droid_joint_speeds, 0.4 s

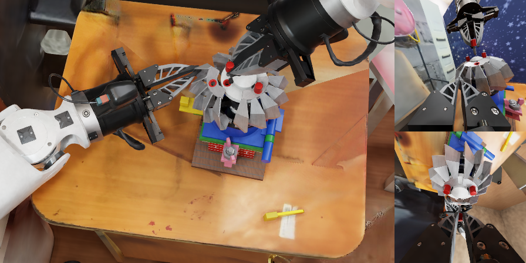R joints 19 -71 -64 -68 -94 24 -54, 468 -40 272, -13 68 -72, -97 -22 -4, 10. L joints 47 -53 -10 -62 -43 -40 -23, 499 19 194, 42 -91 -5, -88 -39 -28, 1. Camera 95 19 924, 39 -1 -92, -2 -100 0

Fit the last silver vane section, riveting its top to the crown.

[0.00, 0.00, 0.00, 0.00, 0.00, 0.00, 0.00, 1.00, -0.11, 0.12, 0.05, -0.27, 0.13, 0.37, 0.10, 1.00]
